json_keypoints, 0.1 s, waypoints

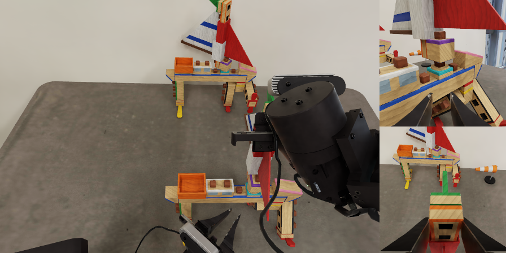R 291 -135 401, 86 0 -52, 2 -100 3, 31. L 214 -88 166, 75 -66 5, -66 -75 0, 19. Camera 6 11 716, 65 0 -76, 2 -100 1
{"right": {"points": [188.1, -135.2, 463.2, 290.2, -109.5, 400.2, 291.3, -160.7, 401.9]}, "left": {"points": [124.3, -8.8, 159.9, 201.6, -102.5, 165.6, 227.2, -73.3, 165.6]}}

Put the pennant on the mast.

{"right": {"points": [188.4, -135.1, 459.0, 290.7, -124.7, 396.3, 291.1, -144.7, 396.9]}, "left": {"points": [123.5, -8.4, 160.0, 200.9, -102.0, 166.2, 226.8, -72.3, 166.0]}}
